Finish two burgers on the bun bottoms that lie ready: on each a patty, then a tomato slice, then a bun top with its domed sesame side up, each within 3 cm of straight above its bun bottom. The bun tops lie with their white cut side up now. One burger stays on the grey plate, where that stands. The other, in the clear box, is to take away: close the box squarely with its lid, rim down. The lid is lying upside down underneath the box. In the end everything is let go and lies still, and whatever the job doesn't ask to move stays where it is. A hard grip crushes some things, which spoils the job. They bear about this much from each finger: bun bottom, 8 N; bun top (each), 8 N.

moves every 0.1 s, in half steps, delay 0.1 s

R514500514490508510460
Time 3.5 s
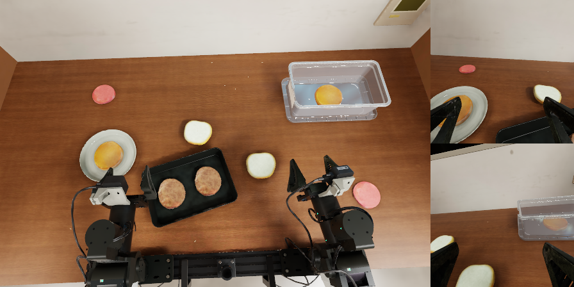C568 R556650299482506598598515517093 L441654295498512599600494503093

R528502529482518519460
R547500550468530534474
R563490560464542543491
R577484571461550553500
R581482574461556556500
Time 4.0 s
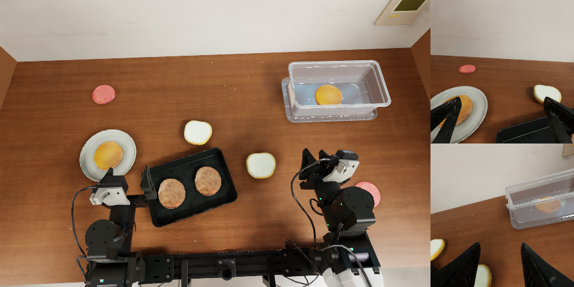C568 R563653307494526596595530498045 L441654295498512599600494503093

R585482577460558557500
R582484577460558560500
R582480580461560559500
R579480580463560557500
R579478580465560557500
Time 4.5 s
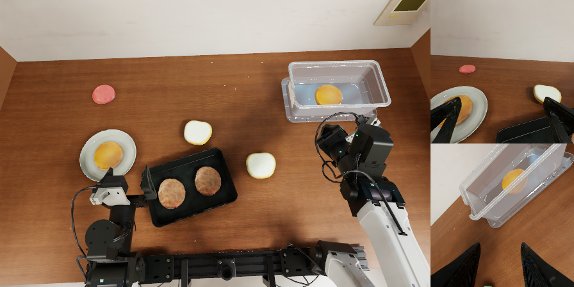C568 R579655324511566574568549445045 L441654295498512599600494503093

R580478583467560555500
R577484584464560556500
R573488585464558556500
R564500581470554550500
R557512573475548544500
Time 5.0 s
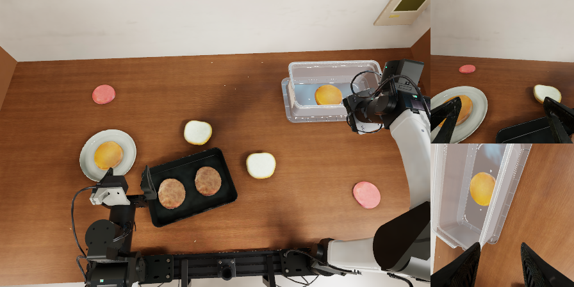C568 R594655337508589544528541413045 L441654295498512599600494503093

R535532553486534530500
R522546540496522518500
R509542525500514510500
R508534519501508506500
R505526509499506504500
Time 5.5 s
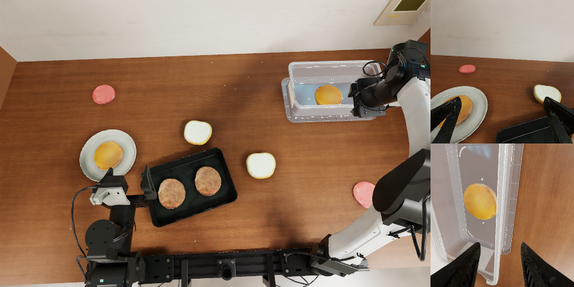C568 R599661346502593536507535407045 L441654295498512599600494503093

R503522502498504503500
R503518500498504503500
R503518500
R504520498
R502520497
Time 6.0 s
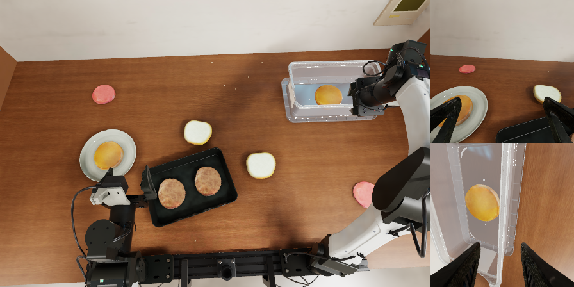C568 R600662347502593536506536407045 L441654295498512599600494503093

R502518497
R504512498
R504504501
hold
hold
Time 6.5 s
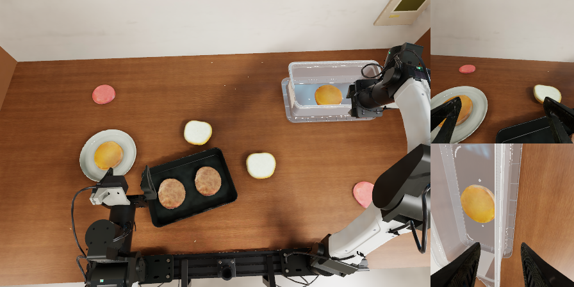C568 R600664347501594535504535406045 L441654295498512599600494503093

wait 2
R499510504497502500500
R497522508496504502500
R496536515496504502500
R495540519497504500500
R492544517496502502500
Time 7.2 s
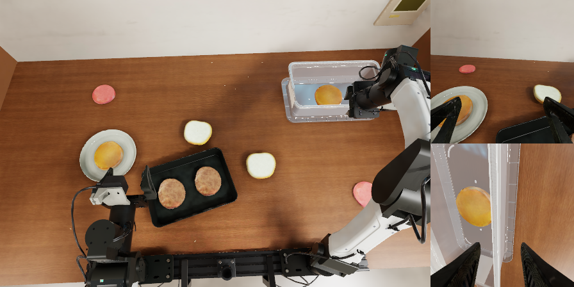C568 R601669349500594533501533406045 L441654295498512599600494503093

R492546514494500501500
R493540509
R492532507494500501500
R490518503
R490508503
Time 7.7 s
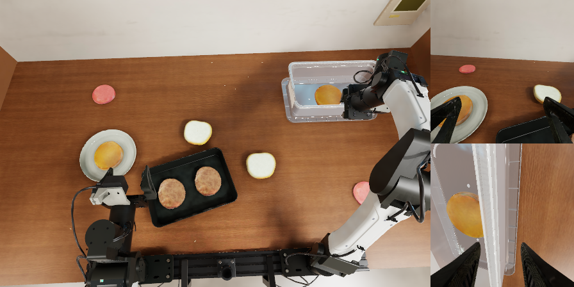C568 R601677350499595531499531405045 L441654295498512599600494503093

R490500503
R490496503
R490498503
R492496504
R492496504
R496496502
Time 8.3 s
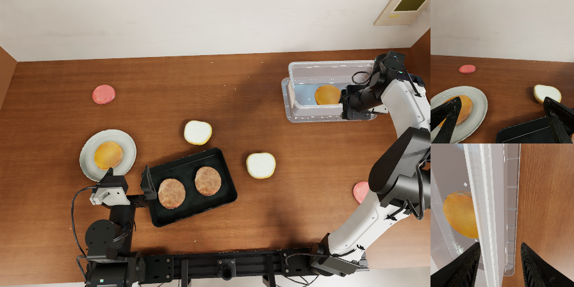C568 R600677350499595530500530405045 L441654295498512599600494503093

hold
hold
hold
hold
hold
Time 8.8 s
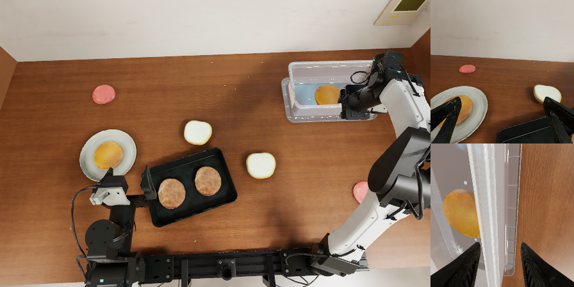C568 R600677351500595530500530405045 L441654295498512599600494503093

hold
hold
R500496503
R500496503
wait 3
R499500502501500498460
R500500500500500500460
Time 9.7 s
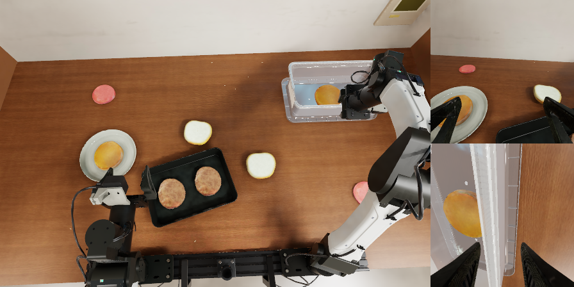C568 R600677351500595530500530405033 L441654295498512599600494503093

R500500500500500500479
R500502497500500500492
R500500497500500500492
R500502497500500500492
R500482500504500498492 L509508495488496496500
R502464501510500497492 L519514489475492490500
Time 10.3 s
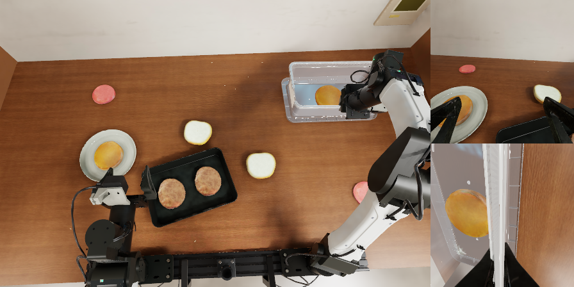C568 R600677351500595531500531405009 L442655295498513599600493503093

R501442498511500496492 L530514478455480483500
R501418496514500496492 L529506472442464477500
R493410467514498496492 L524508470436450475500
R489406446515498497492 L517506475438438472500
R483422412514498498492 L525506479442436467500
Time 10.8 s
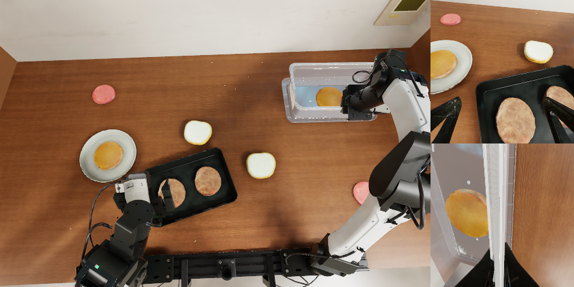C568 R599673347500596529500529404009 L453665287497560580599493509093

R479444394511496499492 L540508481441438461500
R480464383507496501492 L555524479441442459500
R484472385507496501492 L568540475439450457500
R482474387508496499492 L558554482454464464500
R480476387508494499492 L543560491471476472500
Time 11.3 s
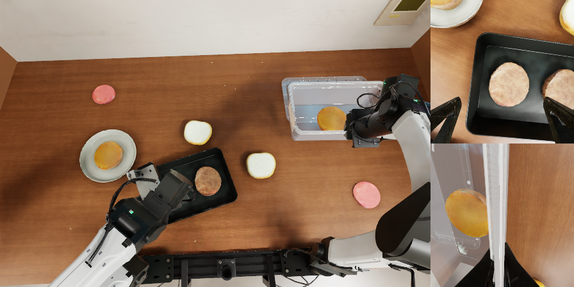C568 R593667319501596527501527404009 L461675280487593535588495547093

R477486393509494502492 L526548503488486480500
R478498399508494503492 L506544502492490491500
R483518431508494503492 L495532496492494497500
R487534459508494503492 L495520496496496499500
R493542487509494502492 L497512498
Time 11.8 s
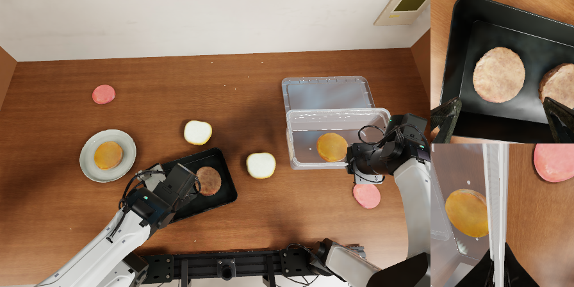C568 R590670300501597526501526403009 L465681281493595531585490552093

R494540498509494502492 L497510498
R496528505509496502492 L497510498
R498522506508498503492 L497510498
R498512506508498503492 L496508499
R497508500 L496504499
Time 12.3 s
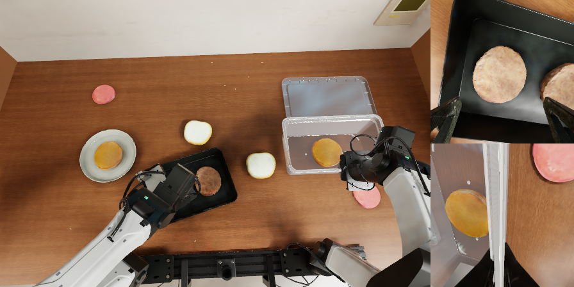C568 R590677299501596528503528404009 L464682281493595530585490552093

R498506499
R498506499
R500504500
hold
R500502500502498501532
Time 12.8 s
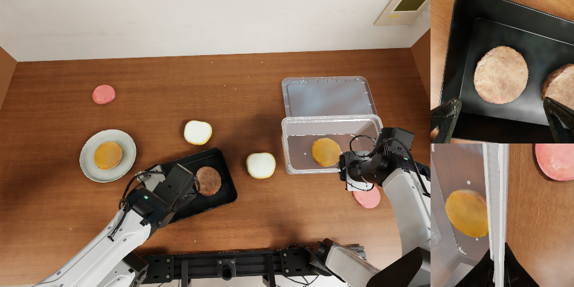C568 R589678299500596529503529404009 L464682281492595530584490553093

R500502500502498501532
R498500499500498500521
R498502496
hold
hold
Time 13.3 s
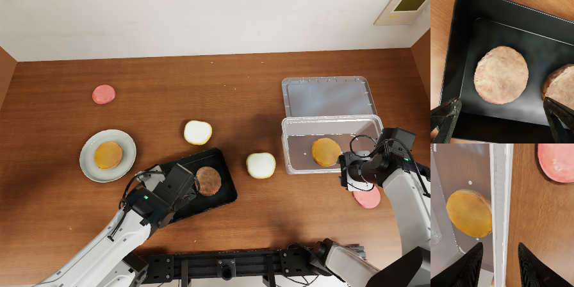C568 R590678299499595530504530405039 L464682281492595530584490553093

hold
hold
R499478492 L498508506498508503500
R500456484 L494514513495518506500
R504424485 L492532517490524510500
R512396494509500495500 L491544518484530513500
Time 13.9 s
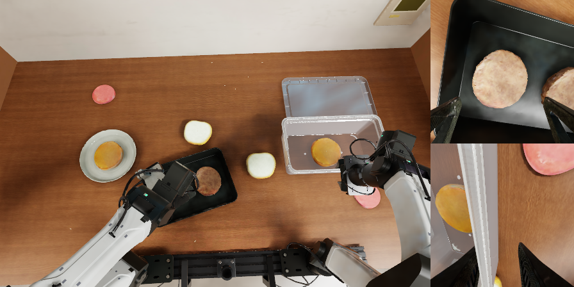C568 R588675294497597525503525403039 L463684284492595529586491550093

R513406500511500496500 L491552511482526514500
R512428504511500496500 L492552507483518512500
R508460506507498498500 L495540503487512507500
R505476509 L494530501489508507500
R505482509 L497516500493508505500
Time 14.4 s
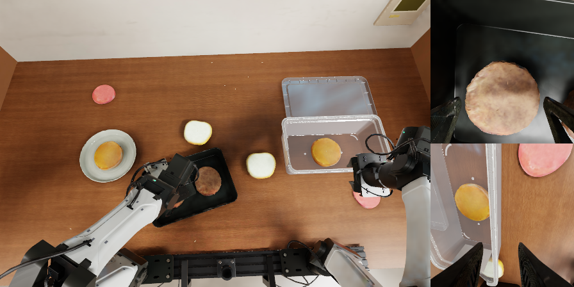C568 R589664292498596528503528404039 L462693286488597521590502543093

R505482509 L500508500496506502500
R505482509
R505482509
R504486508
R502494504
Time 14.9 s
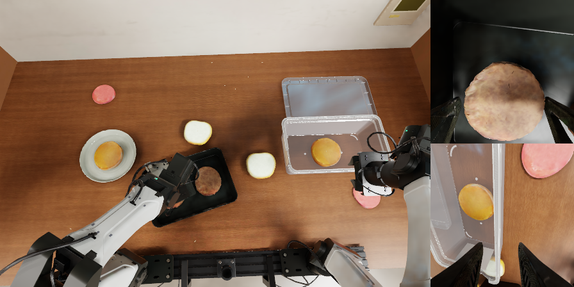C568 R589662293499595530504530405039 L462694286488597520591503542093

R502496501
hold
hold
hold
hold
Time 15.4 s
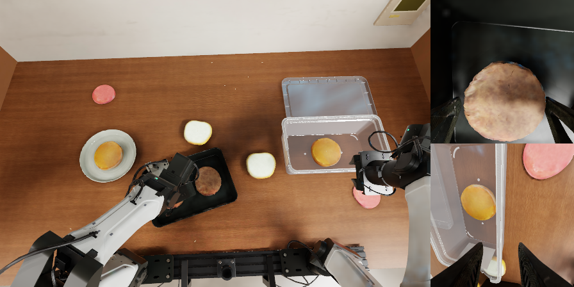C568 R590661294499595530504530405039 L462695286488597519591503541093

L500498503500500500495
L500498503500500500495
L500498503500500500494
L500498503502500501494
L500498503502500501494
L500498503502500501494
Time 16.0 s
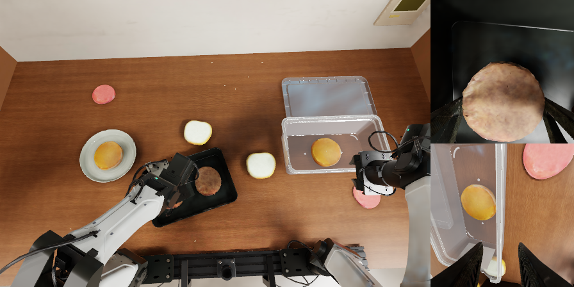C568 R590661294499595530504530405039 L462695286488597519591503541084

L500498503502500501494
L500498503502500501494
L500498503502500501494
L500498503502500501495
L500498503502500501495
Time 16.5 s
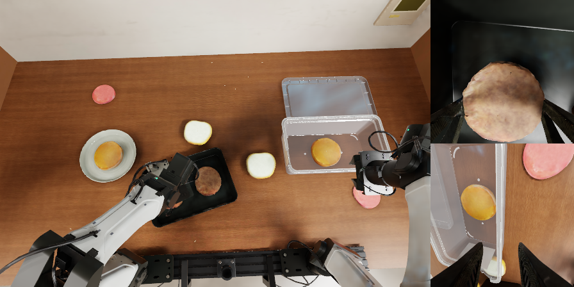C568 R590661294499595530504530405039 L462695286488597519591504541080

R472504501501484496540 L504482508508500496507
R444506499505468491540 L506466512516500492500
R411512493506450487531 L508440516523500487500
R395520488505440484513 L508424516526500487500
R382528486505430478506 L490418515516500492500
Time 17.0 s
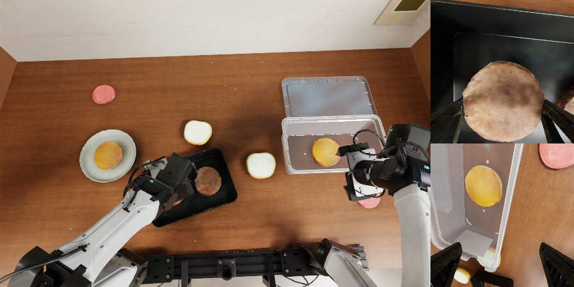C568 R579660294496594534523534409088 L462689287492596526591497541080

R374530485505424474500 L480414520508500496500
R373530484507422472500 L445428538503502500500
R376530483506424469500 L422442551500504500500
R378532483506424469500 L396466558494510501500
R380534487508424468500 L386482560492516501500
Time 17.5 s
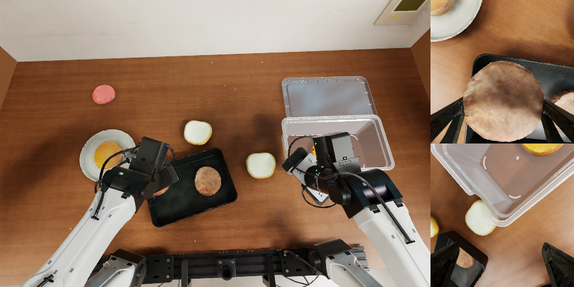C568 R549663292487592536573533441091 L451675295490595530588495546080

R382536488508424468500 L382496560488522503500
R381532490512422469500 L384496564489524501500
R376520496515420471500 L387494569492524501500
R370512500519418472500 L387494569494522501500
R369514498519416472500 L403504558494520501500
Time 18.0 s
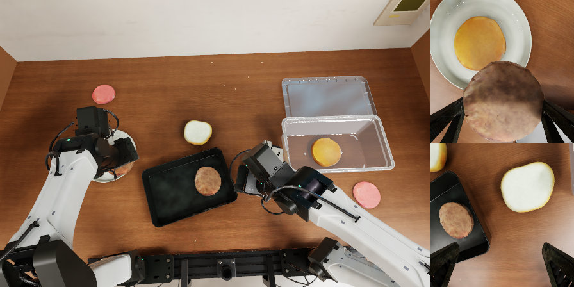C568 R517669289482593532598519499091 L420674310486597522589502545080

R370518497518416471500 L419514548494518501500
R389528499517426475500 L452530531497516498500
R403536500516434480500 L474540520498514496500
R442548503512456484500 L493536512501510496500
R465558506509472489500 L502532504501506496500
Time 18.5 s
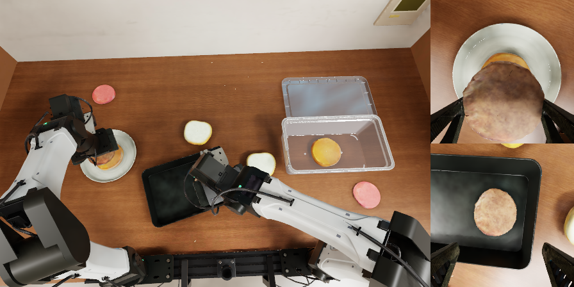C568 R496674289479593530591507542091 L408679317485597520592506540080

R487552507506486492500 L507524498499504494500
R499550502502492491500 L510522487496502492500
R509542495500496490500 L511520486496502492500
R511534493500498490500 L510518487496502492500
R512526491501498493500 L510518487496502492500
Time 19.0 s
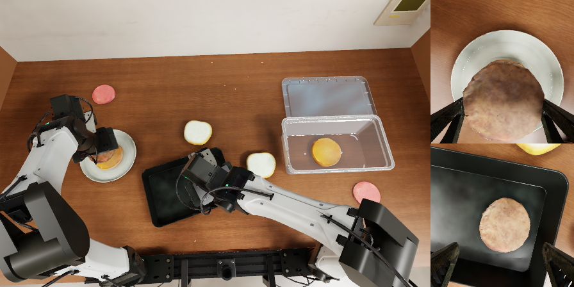C568 R491679291477592531587505550091 L407680319485597521592506538080

R511524493501498493500 L510516487498502493500
R512524491501500493500 L509514489498502493500
R512522491501500493500 L505508494
R509520495501500493500
R504512495
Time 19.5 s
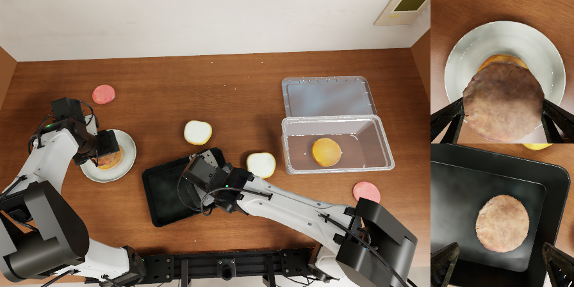C568 R492681291479593531587503550091 L408682317488597520593503538080

R501506498
R501502498
hold
hold
L498508503
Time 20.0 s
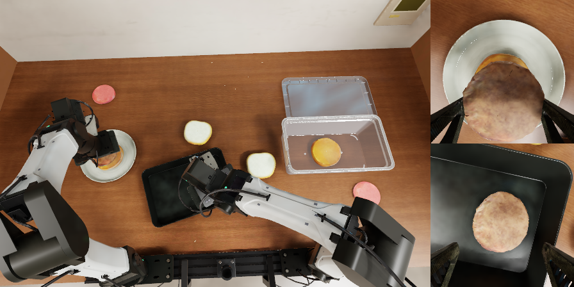C568 R493682290481593531586501550091 L408683317489597520593503537080

L495518506
L495530503
L498538499
L500532497
L501524496
